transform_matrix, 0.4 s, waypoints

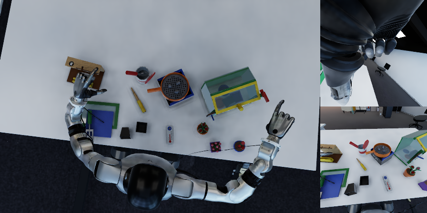R 316 -443 204, 42 -47 -78, -88 0 -47, 92, tips -23 -40 134, -25 -154 124, 0 -81 80, 14 -82 76, 29 -85 72. L 335 255 152, 61 -78 -18, 57 27 77, 88, tips -18 36 135, -21 148 127, -1 80 80, 14 84 74, 31 84 74. Camera 85 -33 1461, 14 3 -99, 20 -98 0
right matrix: -0.220 -0.880 0.420 0.316 -0.885 -0.001 -0.465 -0.443 0.410 -0.474 -0.779 0.204; gripper: 0.092; thumb: -0.023 -0.040 0.134; index: -0.025 -0.154 0.124; middle: 0.000 -0.081 0.080; ring: 0.014 -0.082 0.076; little: 0.029 -0.085 0.072
left matrix: 0.552 0.573 0.606 0.335 0.572 0.269 -0.775 0.255 -0.607 0.774 -0.179 0.152; gripper: 0.088; thumb: -0.018 0.036 0.135; index: -0.021 0.148 0.127; middle: -0.001 0.080 0.080; ring: 0.014 0.084 0.074; little: 0.031 0.084 0.074

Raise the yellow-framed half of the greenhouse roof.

right matrix: -0.048 -0.765 0.642 0.308 -0.677 -0.447 -0.584 -0.454 0.735 -0.463 -0.496 0.191
left matrix: 0.551 0.573 0.607 0.334 0.572 0.270 -0.774 0.255 -0.608 0.774 -0.179 0.152
